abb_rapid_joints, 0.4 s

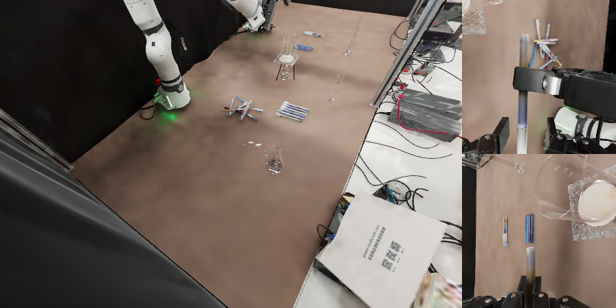R joints 43 -6 16 -137 88 164 -20, 319 -9 300, 12 75 -65, 1 -66 -75, 9. L joints -51 -8 -11 -139 -81 156 8, 267 -2 308, -1 -76 -65, 2 -65 76, 44. Camera 886 -1148 840, -38 45 -81, 82 56 -8
T_ROB_R: MoveAbsJ [42.5,-5.6,16.3,-137.1,88.2,163.7,-19.5], vmax, fine, tool0;
T_ROB_R: g_MoveTo 9.5;
T_ROB_L: MoveAbsJ [-50.6,-8.4,-11.0,-139.4,-81.1,156.5,8.0], vmax, fine, tool0;
T_ROB_L: g_MoveTo 43.9;

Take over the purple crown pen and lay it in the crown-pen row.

T_ROB_R: MoveAbsJ [42.6,-6.5,16.3,-137.6,88.4,163.6,-19.6], vmax, fine, tool0;
T_ROB_R: g_MoveTo 0.0;
T_ROB_L: MoveAbsJ [-50.6,-5.9,-11.3,-137.6,-81.5,158.6,9.5], vmax, fine, tool0;
T_ROB_L: g_MoveTo 44.1;
